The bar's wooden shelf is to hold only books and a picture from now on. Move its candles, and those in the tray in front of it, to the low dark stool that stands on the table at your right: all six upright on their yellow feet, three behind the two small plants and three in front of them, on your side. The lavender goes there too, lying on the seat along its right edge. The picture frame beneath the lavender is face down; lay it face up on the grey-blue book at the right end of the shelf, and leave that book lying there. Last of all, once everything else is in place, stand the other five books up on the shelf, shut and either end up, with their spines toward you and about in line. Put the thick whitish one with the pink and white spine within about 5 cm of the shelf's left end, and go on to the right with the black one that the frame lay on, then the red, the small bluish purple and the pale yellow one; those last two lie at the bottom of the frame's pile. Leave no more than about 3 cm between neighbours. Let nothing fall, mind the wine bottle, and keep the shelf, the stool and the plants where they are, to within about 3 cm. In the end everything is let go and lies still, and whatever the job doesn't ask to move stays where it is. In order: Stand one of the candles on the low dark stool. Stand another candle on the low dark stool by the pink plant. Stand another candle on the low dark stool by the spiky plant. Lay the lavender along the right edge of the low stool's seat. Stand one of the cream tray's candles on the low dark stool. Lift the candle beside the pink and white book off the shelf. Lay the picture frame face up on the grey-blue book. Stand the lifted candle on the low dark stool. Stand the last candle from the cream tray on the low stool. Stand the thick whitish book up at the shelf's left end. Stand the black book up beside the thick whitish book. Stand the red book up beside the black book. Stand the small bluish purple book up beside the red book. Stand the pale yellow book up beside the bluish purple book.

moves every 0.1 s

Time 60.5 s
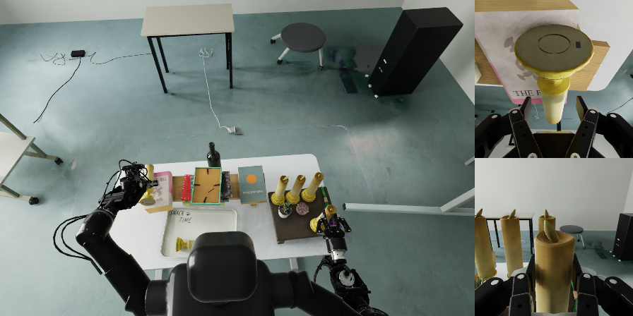C558 R597768350496502600600501504041e598729238 L392796394496589546599499510069e387706311

R498511502 L500518502
R499507502 L500514501
R499503501500500499522e505495511 L501507501500500500460
R500501501500500499522e506492512 L501503500500500500460
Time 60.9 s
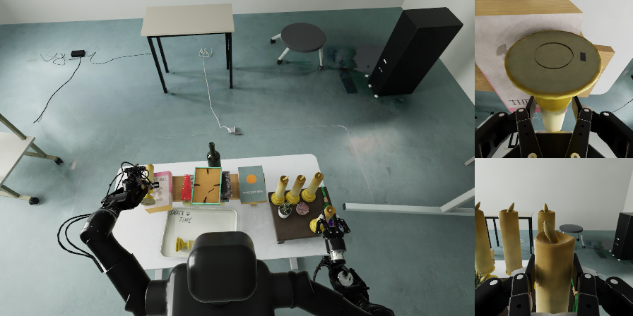C558 R597770351496502600600501504050e600729242 L392801395496589546599499510049e388709313

R497501501499499499519 L501500500500500500460
R499501500500499500505 L501500500500500500461
L501500500500500500461
L501500500500501500461
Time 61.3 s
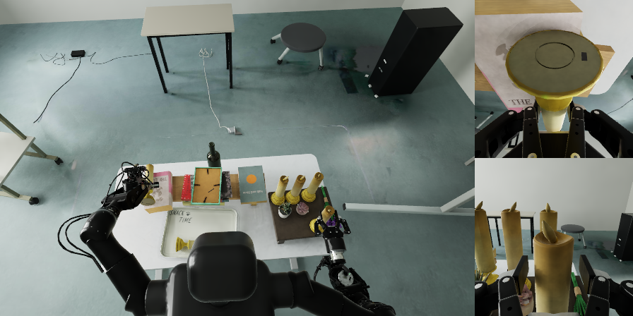C558 R597771351495502600600500505062e601727243 L392801395496589546599499510041e388709313

hold
hold
hold
R500500487
R501500475
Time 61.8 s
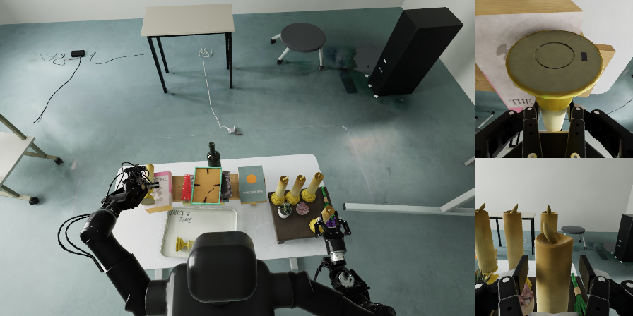C558 R597770348495501600600500505062e601726242 L392801395496589546600499510041e388709313

R502508466497500499500
R503512465494500499500
R503535480483496497475
R503557496472493494475
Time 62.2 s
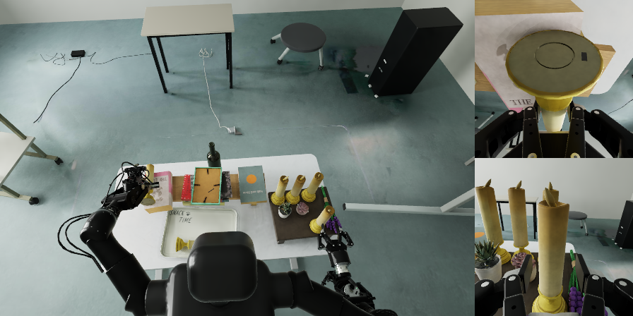C558 R598780339492518598600498509047e599719241 L392801395496589546600499510041e388709313

R497561492469486490484
R490560481470481488500
R484551479472478485500
R475538485475473483500
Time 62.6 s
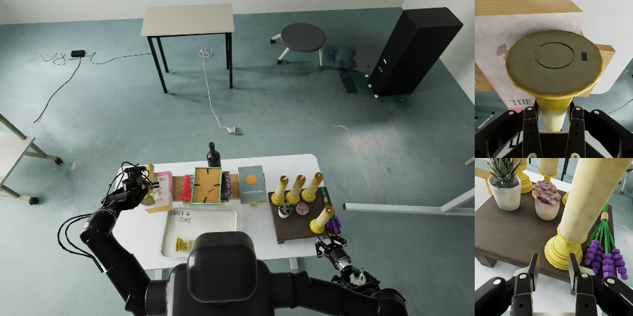C558 R593802334475559577591486540038e602712252 L392801395496589546600499510041e388709313

R466521495482471482500
R461509503487470482500
R455493508493468482500
R452483509497466481500
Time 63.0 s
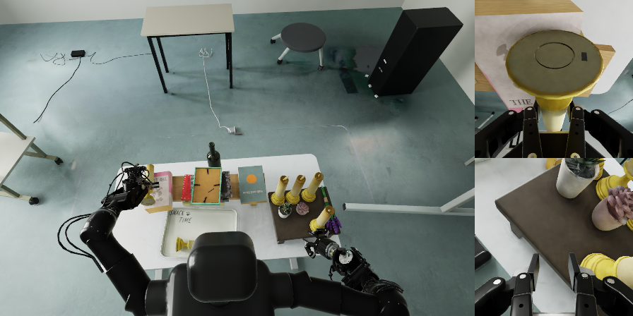C558 R575805335466579551557474578038e602711254 L392801395496589546600499510041e388709313

R451474509503466483500
R450470508506465485500
R449472508508464487500
R447474510509463489500
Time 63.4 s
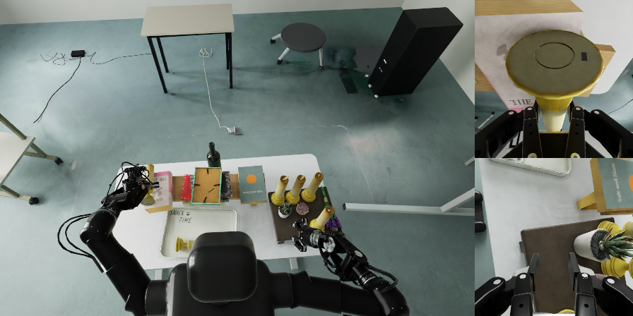C558 R554794337461583539505459591038e603712259 L392801395496589546600499510041e388709313

R446481511509462493500
R446486513510461496500
R448492514509461498500
R447495515509461500500
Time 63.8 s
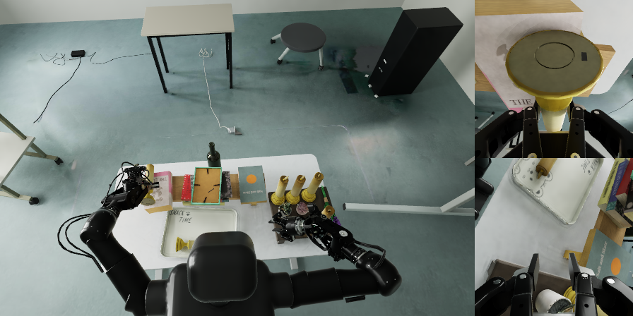C558 R532788341446580525456448573038e603713278 L392801395496589546600499510041e388709313

R448500514511462503500
R448504512512462505500e485514559
R446512509514465508500e484524553
R443520506516469511500
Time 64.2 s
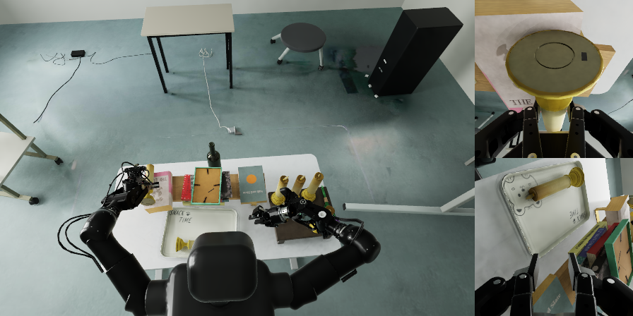C558 R510789346430571511434430529038e597718300 L392801395496589546600499510041e388709313

R440526502520479513500
R437528502523489517500
R443526497522503520500
R448523497520514522500
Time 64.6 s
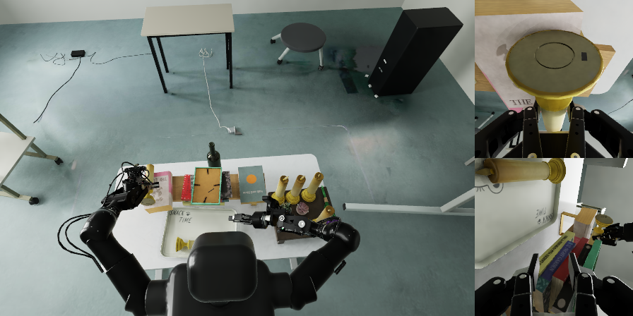C558 R487797350415545529452412494038e591737309 L392801395496589546600499510041e388709313

R462510496513522523500
R472499498507526523500
R487488505502528522500
R496481509498527523500
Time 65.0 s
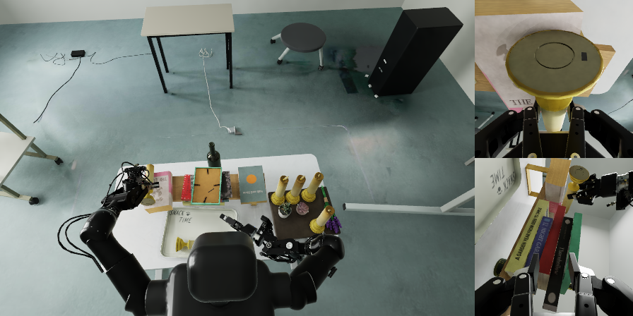C558 R479793354425513565480402496038e586759305 L392801395496589546600499510041e388709313

R503481513496522519500
R505484513495517515500e489534474
R503488512497511511500e490527477
R502496509497508507500
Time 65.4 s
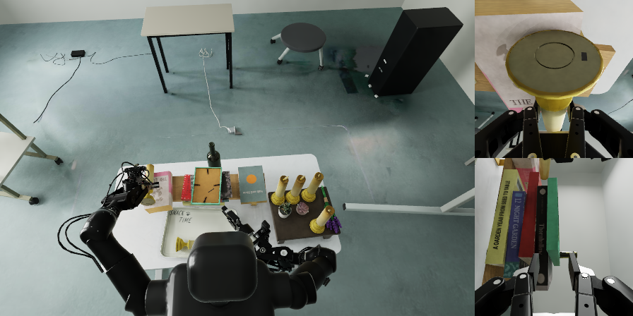C558 R481786361440502580500400503038e582771297 L392801395496589546600499510041e388709313

R500500505498504503500
hold
hold
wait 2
R493501508
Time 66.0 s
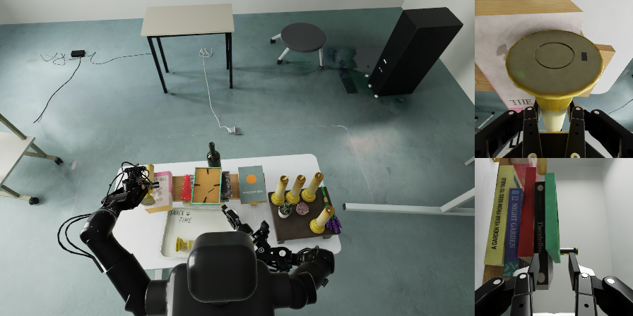C558 R481787362442502581502400504038e580773297 L392801395496589546600499510041e388709313

R486500517
R483497521
R483497520e483510504
R486498516e485511498
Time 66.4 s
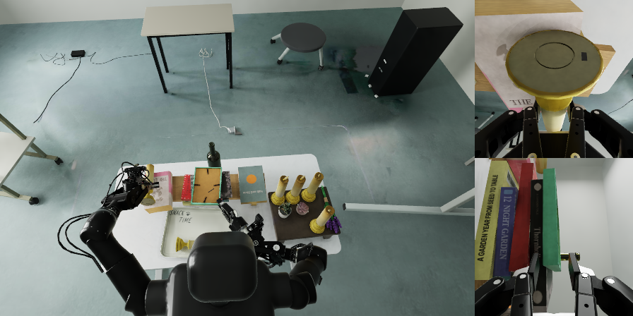C558 R475786370441502581501400504038e574775300 L392801395496589546600499510041e388709313

R490501511
R495501505500499500463
R498499502501499500463
R500499501501500500476e498505493
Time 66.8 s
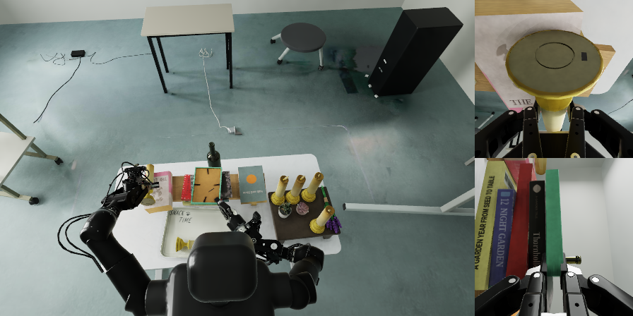C558 R473786372441502581501400503016e572777300 L392801395496589546600499510041e388709313

R500500500500500500486e498505493
R500501499500500500486
R500500499500500500486
hold
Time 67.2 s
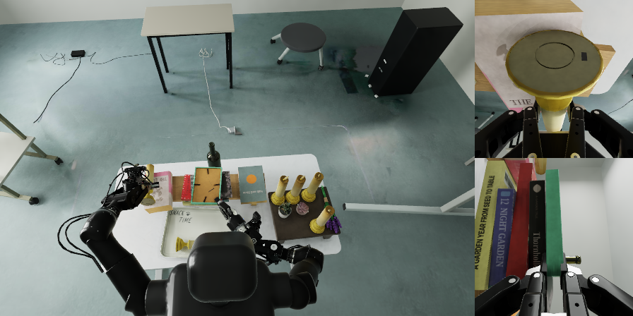C558 R473786372441502581502400503016e572778298 L392801395496589546600499510041e388708313

hold
R500489500 L500489500
R499477499 L500478500
R499471481498491501490 L512471501501503499490
R499470463497482502490e533482490 L526472500502508498490
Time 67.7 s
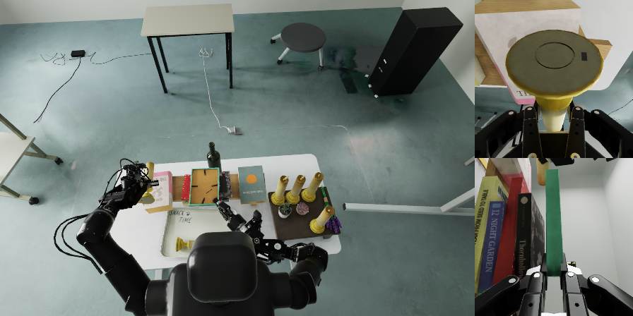C558 R472779366433504574502400508016e577774299 L395793394498589546600499506041e387705311

R505474450494477501490e542473485 L544475497503514497490
R509478444490476500490 L554478495503518497490
R513480441486477498490 L560482493504519497490
R517482443484478496490 L559484491504519498490
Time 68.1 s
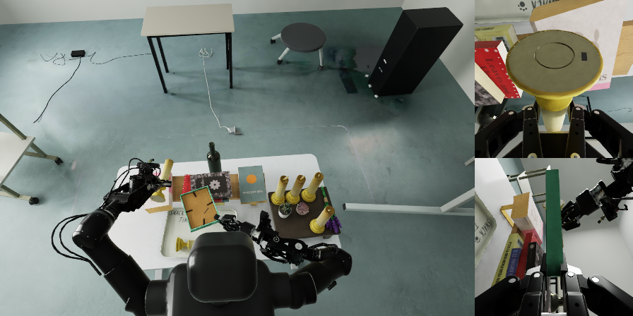C558 R474771341412516544496404528016e592760294 L416785392514587548598495481041e388700309

R525497461479485492490 L561487488504520498490
R534511482475493487490 L561488487505520497490
R540519505475504484490 L560492484504520497490
R543521519477511482490 L560494482504520498490
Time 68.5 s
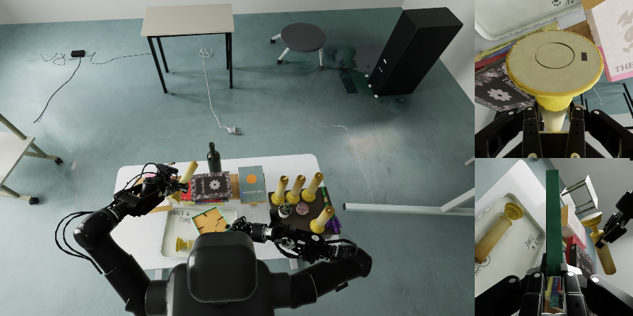C558 R488777335416546527478424562016e601743291 L441781386530583547588494454041e391699309

R546520520478516483490 L560497480505520498490
R546517518479519484490 L560498478505520498490e509504509
R545515509479520487490 L558501476504519498490e510506511
R543512504479522489490e504474494 L557504474504519498490
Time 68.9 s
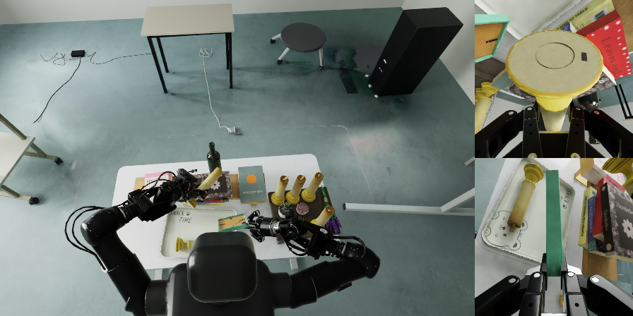C558 R506787341436572527487456589016e603734289 L465780378545579542572496431041e395699313

R540512496477523493490e504474490 L556506471504520498490
R537509493478523497490 L557507470504520497490
R533510490478523501490 L555512470504520497490
R531511487477524503490 L555516468505520498490
